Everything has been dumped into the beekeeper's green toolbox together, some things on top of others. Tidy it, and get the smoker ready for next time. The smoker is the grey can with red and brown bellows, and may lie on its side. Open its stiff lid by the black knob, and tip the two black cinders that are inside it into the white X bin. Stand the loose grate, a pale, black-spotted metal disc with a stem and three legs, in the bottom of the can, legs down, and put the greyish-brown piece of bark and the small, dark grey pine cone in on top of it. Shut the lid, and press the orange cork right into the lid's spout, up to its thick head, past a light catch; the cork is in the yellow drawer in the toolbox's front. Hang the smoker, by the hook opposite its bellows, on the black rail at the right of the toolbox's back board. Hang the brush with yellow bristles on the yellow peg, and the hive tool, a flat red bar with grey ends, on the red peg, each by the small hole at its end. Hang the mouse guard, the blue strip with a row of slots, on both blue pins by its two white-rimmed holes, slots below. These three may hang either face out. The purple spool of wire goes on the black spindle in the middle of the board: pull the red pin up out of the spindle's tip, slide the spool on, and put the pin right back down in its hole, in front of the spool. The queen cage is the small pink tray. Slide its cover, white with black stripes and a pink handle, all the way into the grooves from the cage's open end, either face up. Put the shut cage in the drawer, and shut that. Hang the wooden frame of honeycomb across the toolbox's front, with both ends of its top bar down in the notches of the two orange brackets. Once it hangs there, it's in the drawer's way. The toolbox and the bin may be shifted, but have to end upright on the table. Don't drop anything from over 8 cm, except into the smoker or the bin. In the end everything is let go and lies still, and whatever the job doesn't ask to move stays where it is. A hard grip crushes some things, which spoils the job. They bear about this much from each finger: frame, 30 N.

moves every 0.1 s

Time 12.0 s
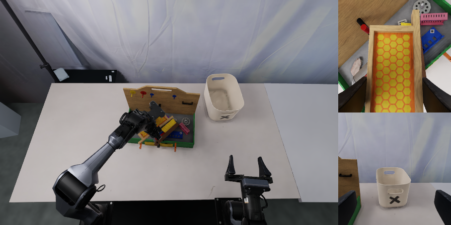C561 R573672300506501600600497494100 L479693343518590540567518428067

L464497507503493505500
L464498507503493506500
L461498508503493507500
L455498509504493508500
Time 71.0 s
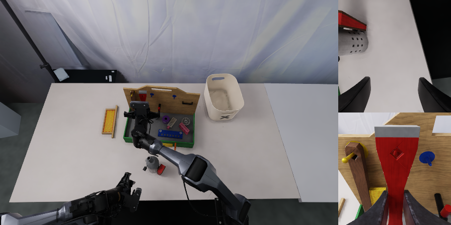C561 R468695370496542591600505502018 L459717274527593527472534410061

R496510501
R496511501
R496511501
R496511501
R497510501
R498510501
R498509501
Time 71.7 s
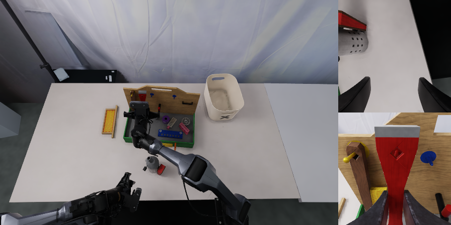C561 R468695370496542591600505502018 L459717274527593527472534410061

R499508501
R499508501
R500507501
R500507501
R500507501
R500506501
R500506501
R500506501
R500507501
R500507501
R500506501
R500507501
R500505496
R499504490
R500504490
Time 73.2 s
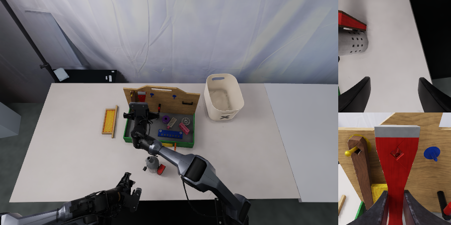C561 R467697369496543590600503504018 L459717274527593527472534410061

R500500488
R498492486
R498491484
R498489485
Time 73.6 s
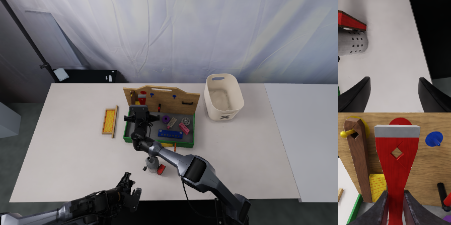C561 R467701367496545589600501504018 L459717274527593527472534410061

R498484488502500503490
R499481491502500503490
R498482494503501503490
R498482496503500503490
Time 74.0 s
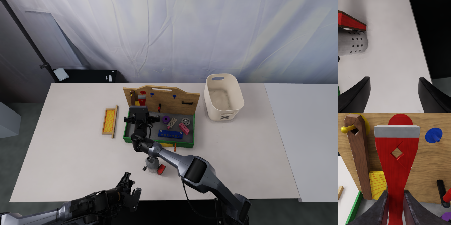C561 R467701367496545589600501504018 L459717274527593527472534410061

R498483498503500503490
R498483499503500503490
R499483499503501503490
R500483499503501502490
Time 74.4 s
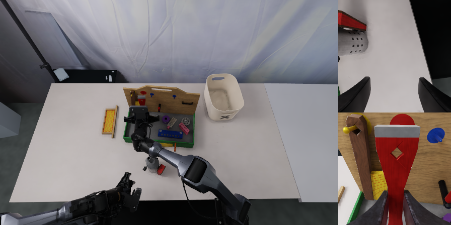C561 R467701367495545589600502505018 L459717274527593527472534410061

R500483499503501502490
R500483498503501502490
R500484498503501502490
R500484498503501502490
R500485498502501502490
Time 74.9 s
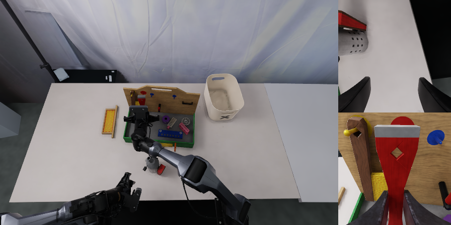C561 R467700367495545589600502505018 L459717274527593527472534410062

R500486498
R500489498
R500494497
R500498498
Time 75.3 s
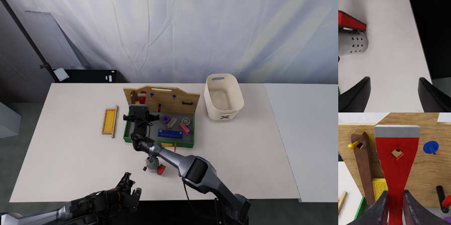C561 R467697367495543590600504504018 L459717274527593527472534410062

hold
hold
hold
R500502500
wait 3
R501503502
R502505504
R502505504
R502505504
R502505504
R502505504
R502505504
R501505503
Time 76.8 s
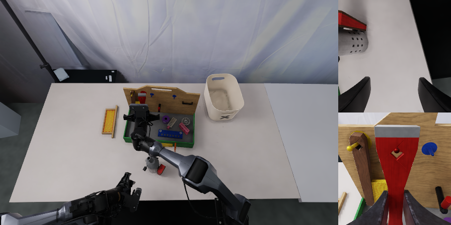C561 R468696367495543590600504503018 L459717274527593527472534410062

R501504502
R500504501
R499503501
hold
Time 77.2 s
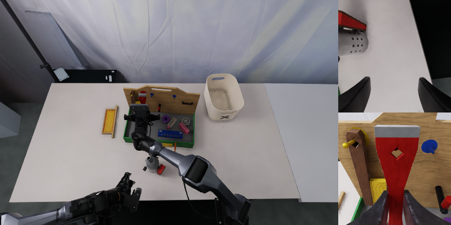C561 R468698368495543590600503504018 L459717274527593527472534410062

hold
hold
R500498500
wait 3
R500498500
R500497501
R500497501
R500497501
R498497502
R497497503
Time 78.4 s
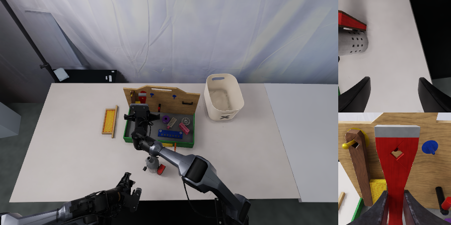C561 R468697368495543590600504504018 L459717274527593527472534410062

R498499503
R499502503
R500504503
R499503504
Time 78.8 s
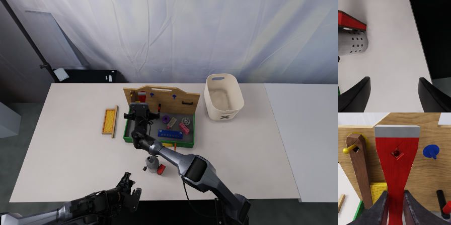C561 R467697370495542590600503504018 L459717274527593527472534410062

R499503504
R499502504
R500502503
R500501502
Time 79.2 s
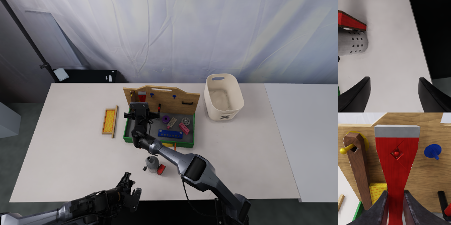C561 R467698370495543590600503503018 L459717274527593527472534410062

hold
hold
R499501502
R500502504
R500502506
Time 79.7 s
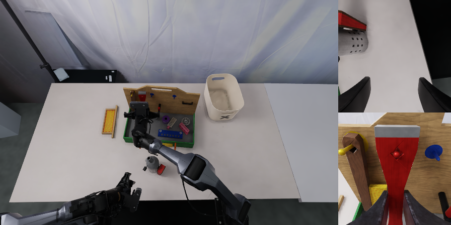C561 R467698371495543590600503503018 L459717274527593527472534410062

R500503507
R500504507
R500504506
R499503503
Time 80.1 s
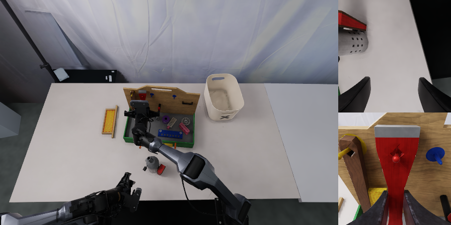C561 R467698373495543590600504503018 L459717274527593527472534410062

R500503503
R500503503500499499514
R501503503500499499514
R501503503500499499511
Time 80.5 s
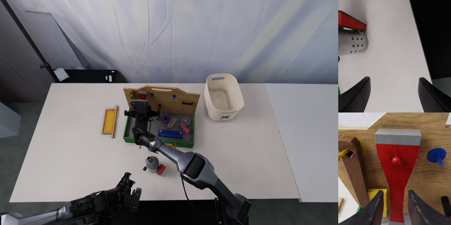C561 R467698374495543590600505503030 L459717274527593527472534410062

R500503501
R499503499
R499502498
R499499494
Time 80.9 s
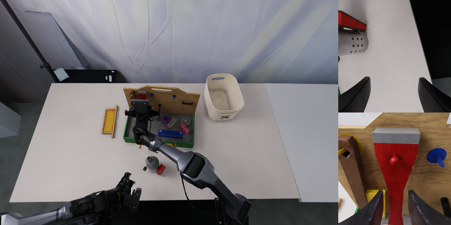C561 R468699374495543590600504504030 L459717274527593527472534410062

R498498489
R498494478
R498488468
R500484465499500500505
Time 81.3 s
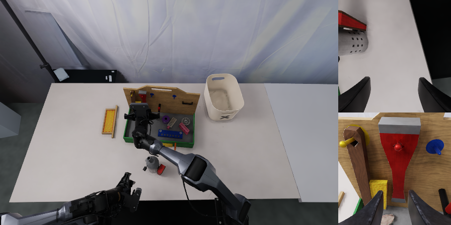C561 R467698368494544590600503505032 L459717274527593527472534410062

R505484466497500499505
R515489475491499496500
R524495484486497494500
R531501490483495492500
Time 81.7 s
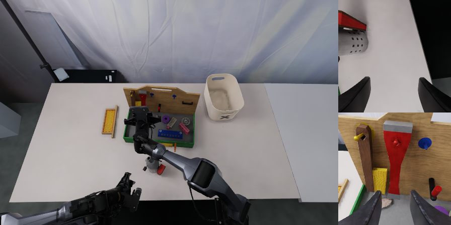C561 R470694361493552585600498509035 L459717274527593527472534410062

R534505494481493491500
R535508495480490491500
R535509494480488492500
R536511492481487493500
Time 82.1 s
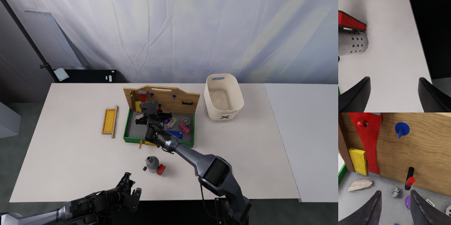C561 R483697360492570571597490521035 L459717274527593527472534410062

R537512491481486494500
R538513490482486495500
R539514490483486496500
R527510492488490498500
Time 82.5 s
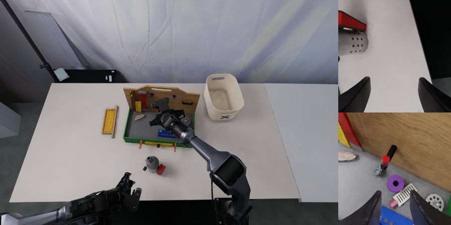C561 R496701359489583555592488537035 L459717274527593527472534410062

R527510491489489499500
R529511490489489499500
R529510490489489499500
R530511490490489500500
